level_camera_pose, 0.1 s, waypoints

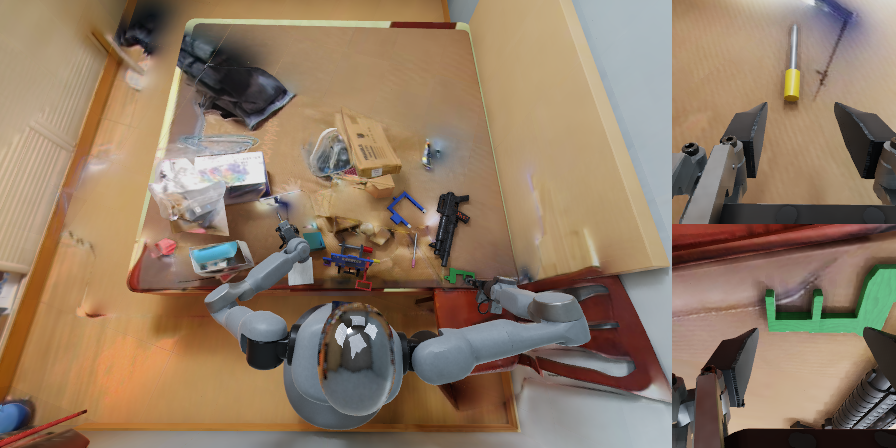R 676 1378 180, 6 95 31, -99 2 13, 74. L -242 1386 447, -32 75 58, 86 -2 51, 50. Camera 1454, 1 95 32, 100 -1 0
R669845295506595531401502513074 L440847362468575558586498551050

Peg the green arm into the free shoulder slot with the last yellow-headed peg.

R670845296506595532401502513074 L438848362466575557586499552050
